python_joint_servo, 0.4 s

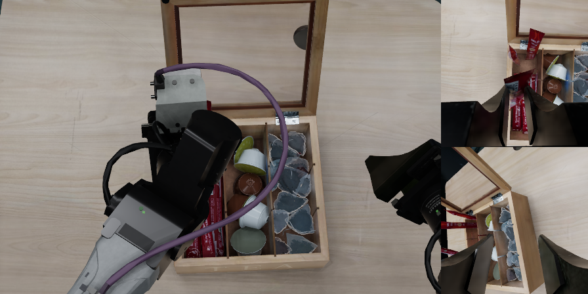R joints -4 58 37 -9 -17 35, 320 -179 182, 84 25 -48, -13 -77 -62, 55. L joints -31 78 66 -35 -28 -26, 336 107 207, 76 10 -64, 12 -99 -1, 18. Camera 48 45 1058, 32 1 -95, 3 -100 0
right.servo_j([-0.062, 1.019, 0.647, -0.155, -0.303, 0.616])
right.gripper.move(0.055)
left.servo_j([-0.538, 1.357, 1.149, -0.605, -0.490, -0.449])
left.gripper.move(0.018)

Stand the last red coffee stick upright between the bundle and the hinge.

right.gripper.move(0.056)
left.servo_j([-0.637, 1.350, 1.058, -0.221, -0.656, -0.330])
left.gripper.move(0.015)
